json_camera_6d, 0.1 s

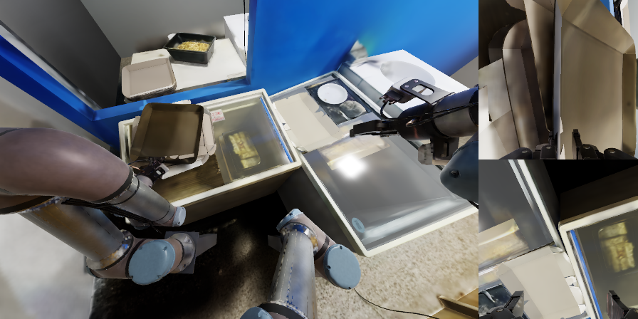R 388 -80 411, 3 -2 100, -100 -2 3, 88. L -413 3 726, 0 -54 84, 5 -84 -54, 18. Camera 749, -1 -46 -89
{"right": {"position": [0.388, -0.080, 0.411], "rotation": [-0.019, 1.000, 0.018, -0.999, -0.020, 0.033], "gripper": 0.088}, "left": {"position": [-0.413, 0.003, 0.726], "rotation": [-0.999, -0.042, -0.027, 0.050, -0.841, -0.539], "gripper": 0.018}}

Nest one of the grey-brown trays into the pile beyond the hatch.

{"right": {"position": [0.388, -0.080, 0.411], "rotation": [-0.019, 1.000, 0.018, -0.999, -0.020, 0.033], "gripper": 0.088}, "left": {"position": [-0.413, -0.002, 0.728], "rotation": [-0.999, -0.042, -0.028, 0.051, -0.825, -0.562], "gripper": 0.018}}
